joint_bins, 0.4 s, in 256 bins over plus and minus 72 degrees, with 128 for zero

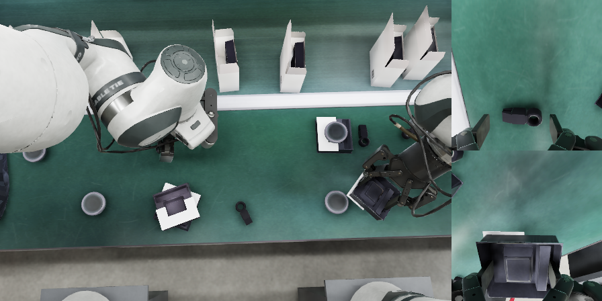R joints -3 -1 -14 -161 26 131 4, 251 -315 72, -31 43 -85, -70 -71 -11, 72. L joints -11 17 -13 -142 33 149 37, 406 148 35, 1 23 -97, -100 2 0, 76. Camera 120 11 852, 29 -1 -96, -3 -100 0

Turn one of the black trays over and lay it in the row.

127 144 133 140 168 95 130 154 143 123 118 131 65 121 151 132
